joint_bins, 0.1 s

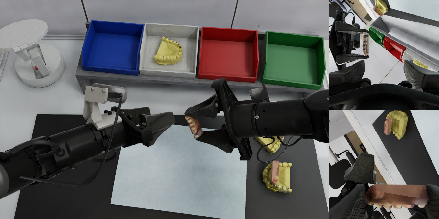R joints 19 88 -44 79 47 -4, 282 -61 199, 22 82 -53, -52 -37 -77, 51. L joints -28 88 -35 49 -38 -75, 298 17 204, 49 -81 -32, 50 56 -66, 74. Camera 1 -1 770, 48 0 -88, -2 -100 -1

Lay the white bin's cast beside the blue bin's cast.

127 127 125 120 129 107 101 125 133 116 128 145 129 191
